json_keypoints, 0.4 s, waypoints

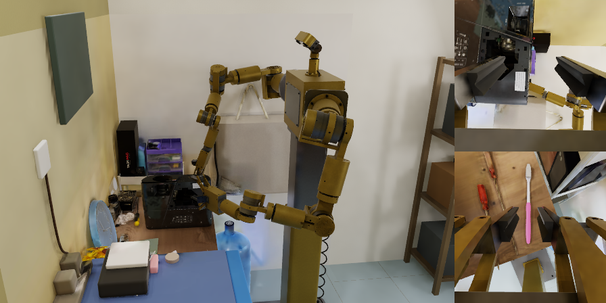R 480 -163 77, 31 -12 -94, -37 -93 0, 30. L 493 185 236, 49 -87 -7, 4 -5 100, 75. Camera 510 1777 972, -10 -93 -34, -99 10 0
{"right": {"points": [442.2, -148.6, 189.9, 488.9, -140.3, 76.9, 470.6, -186.3, 76.8]}, "left": {"points": [434.4, 290.0, 244.3, 494.5, 182.8, 283.5, 490.7, 187.9, 189.1]}}

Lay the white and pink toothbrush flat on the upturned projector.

{"right": {"points": [451.7, -150.3, 129.8, 496.9, -145.2, 16.9, 481.8, -182.8, 16.4]}, "left": {"points": [434.3, 289.8, 244.1, 494.5, 182.8, 283.8, 490.7, 187.8, 188.7]}}
